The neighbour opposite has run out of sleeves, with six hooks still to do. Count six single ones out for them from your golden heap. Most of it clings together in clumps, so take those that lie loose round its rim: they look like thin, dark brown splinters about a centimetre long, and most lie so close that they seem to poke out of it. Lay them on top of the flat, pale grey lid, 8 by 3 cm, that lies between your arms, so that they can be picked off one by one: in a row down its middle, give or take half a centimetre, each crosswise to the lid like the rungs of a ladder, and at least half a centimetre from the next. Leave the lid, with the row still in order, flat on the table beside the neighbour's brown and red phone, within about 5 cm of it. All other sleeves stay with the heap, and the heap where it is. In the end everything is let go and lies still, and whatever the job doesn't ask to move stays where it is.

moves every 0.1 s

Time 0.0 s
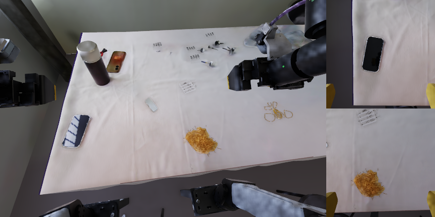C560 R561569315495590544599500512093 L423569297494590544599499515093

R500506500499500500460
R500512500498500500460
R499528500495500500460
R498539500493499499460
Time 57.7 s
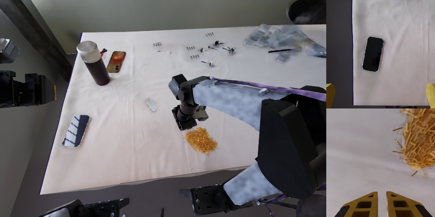C560 R528636308501600498532497405005 L423569297494590544599499515093

R543499467502519501500
R537502472502516501500
R533504476503514501500
R525506484503510501500
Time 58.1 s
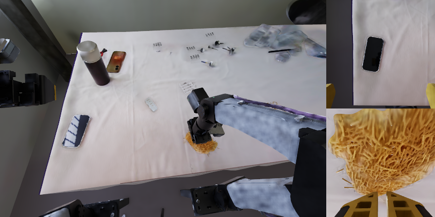C560 R541639297501600497518497402005 L423569297494590544599499515093

R519507490503507500500
R510504498503504500500
R505501502503503500500
R502496505503502501500
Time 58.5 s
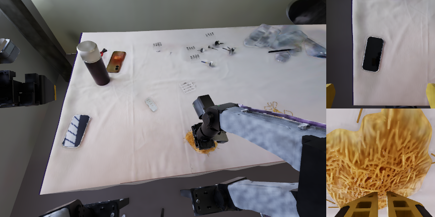C560 R544643294500600498514498401005 L423569297494590544599499515093

R502495505
R502495504
R502495504
R502495503
R502495503
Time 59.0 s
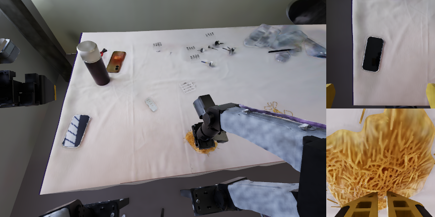C560 R544643295500600499513499401005 L423569297494590544599499515093

R502495503
R502495501
R501496500
R500497500
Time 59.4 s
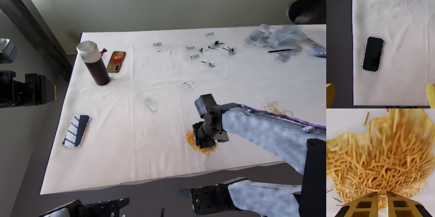C560 R544642295499600501512501401005 L423569297494590544599499515093

R500498499
R500498499
R500498499
R500498499
hold
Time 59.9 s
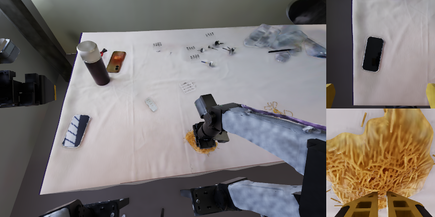C560 R545642295499600500512500401005 L423569297494590544599499515093

R500498501
R500499502
hold
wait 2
R499492505505500501500
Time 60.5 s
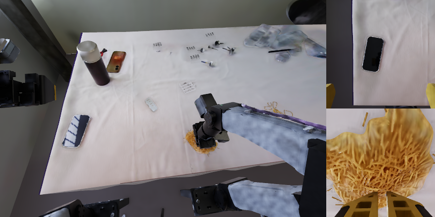C560 R544641295499600500512500401005 L423569297494590544599499515093

R498483510509500502500
R507478505508504501500
R517477499503507500500
R536487487497516499500
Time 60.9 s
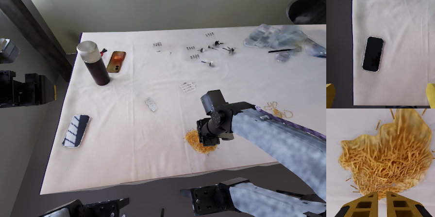C560 R547635297498600508507509401005 L423569297494590544599499515093

R549494478493523499500
R551505474492524499500
R545514472491522500500
R530525475492515500500
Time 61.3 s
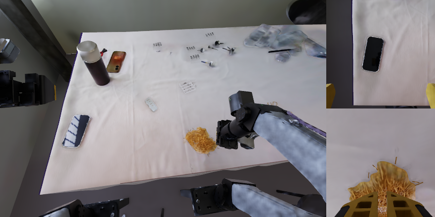C560 R564633293500600505478505403005 L423569297494590544599499515093

R519530478493510501500
R508527486495505501500
R504523494
R502516499
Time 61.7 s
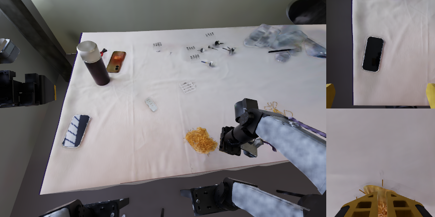C560 R568638289499600500472500404005 L423569297494590544599499515093

R501513499
R500511498
R500511496
R500511496
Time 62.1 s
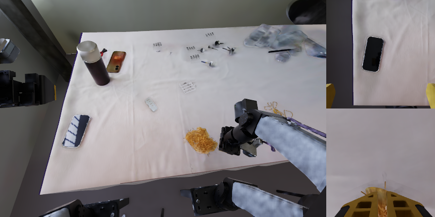C560 R568640290499600500472500404005 L423569297494590544599499515093

R500509496
R500505499
R500502500
hold
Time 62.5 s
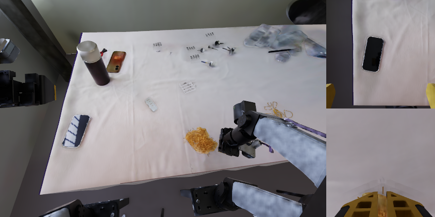C560 R568641289499600500471500404005 L423569297494590544599499515093

hold
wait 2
R500503499
R499506499
R499507499
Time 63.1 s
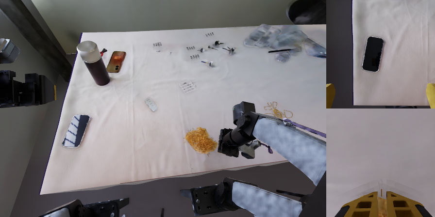C560 R568643288499600499471499404005 L423569297494590544599499515093

R500506500
R500505502
R500505503
R500504502
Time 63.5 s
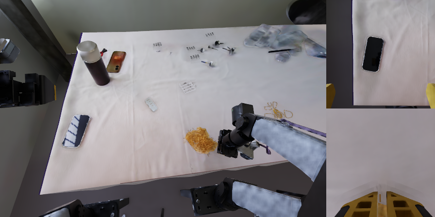C560 R568644288499600499471499404005 L423569297494590544599499515093

R500502502
R500502502
R500502502
R500502502
R500502502
R500502502
R500502502
R500502501
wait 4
R500502500500500499496
hold
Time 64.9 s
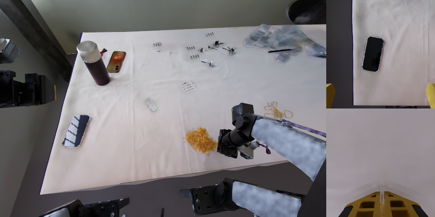C560 R568644289499600500471500404000 L423569297494590544599499515093

hold
R501502499
R500502499
R500495499
R500488499
R500481500
R500474500
R494470505500499500500
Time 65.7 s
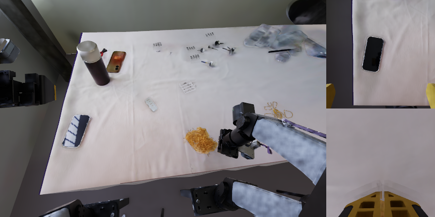C560 R568642289499600500472500404000 L423569297494590544599499515093

R487469511501498500500
R468472521500492500500
R454475528499488500500
R444479536498484500500
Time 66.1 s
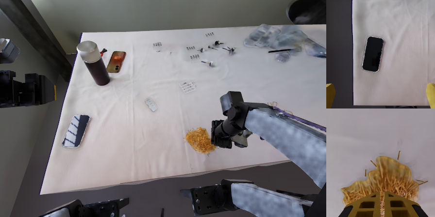C560 R557636297499600502487502401000 L423569297494590544599499515093

R442484538498484500500
R441487538498482499500
R441487539498480499500
R441489539498478499500
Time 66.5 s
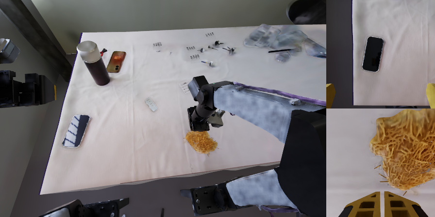C560 R536635311499600501511501401000 L423569297494590544599499515093

R442490538498477499500
R443492536498475499500
R444494535498474498500
R446496532497475498500
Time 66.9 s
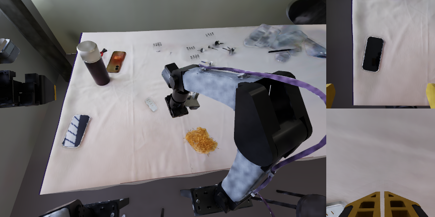C560 R515636326498600503536503407000 L423569297494590544599499515093

R449497529497476498500
R456499523497480497500
R462500519496482497500
R472502512496488497500
